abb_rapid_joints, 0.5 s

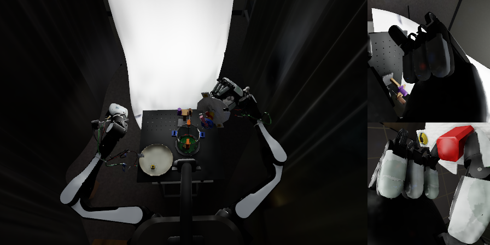R joints 5 -71 102 -42 89 51, 371 -118 494, -87 48 9, -30 -39 -87, 26, tips 39 97 69, 43 48 76, 23 76 1, 39 72 -12, 53 71 -25. L joints -12 -39 56 52 50 46, 473 365 217, 0 0 -100, 100 0 0, 27, tips 33 -100 76, 36 -51 82, 15 -76 10, 30 -76 -4, 44 -76 -15. Camera -127 35 1157, 54 -3 -84, -4 -100 1
T_ROB_R: MoveAbsJ [5.2,-71.1,102.2,-42.0,89.5,50.9], vmax, fine, tool0;
T_ROB_R: g_MoveTo 25.6;
T_ROB_R: Set_thumb [39.3,96.9,68.6];
T_ROB_R: Set_index [43.3,47.7,76.4];
T_ROB_R: Set_middle [23.1,75.8,0.6];
T_ROB_R: Set_ring [38.7,72.1,-11.8];
T_ROB_R: Set_little [53.3,71.1,-24.9];
T_ROB_L: MoveAbsJ [-12.5,-38.8,55.8,51.6,49.7,46.4], vmax, fine, tool0;
T_ROB_L: g_MoveTo 26.8;
T_ROB_L: Set_thumb [32.9,-99.9,76.1];
T_ROB_L: Set_index [36.1,-50.5,82.2];
T_ROB_L: Set_middle [14.7,-76.4,9.8];
T_ROB_L: Set_ring [30.5,-76.3,-3.8];
T_ROB_L: Set_little [43.9,-76.4,-14.8];

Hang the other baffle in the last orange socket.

T_ROB_R: MoveAbsJ [15.6,-67.8,97.3,-66.6,84.2,41.5], vmax, fine, tool0;
T_ROB_R: g_MoveTo 0.0;
T_ROB_R: Set_thumb [39.9,96.9,68.2];
T_ROB_R: Set_index [43.3,47.5,76.5];
T_ROB_R: Set_middle [23.1,75.8,0.5];
T_ROB_R: Set_ring [38.7,72.2,-11.8];
T_ROB_L: MoveAbsJ [-12.3,-38.7,55.1,51.5,49.4,46.4], vmax, fine, tool0;
T_ROB_L: g_MoveTo 33.3;
T_ROB_L: Set_thumb [32.9,-99.7,76.1];
T_ROB_L: Set_index [36.1,-51.2,81.9];
T_ROB_L: Set_middle [14.8,-76.5,9.9];
T_ROB_L: Set_ring [30.5,-76.3,-3.7];
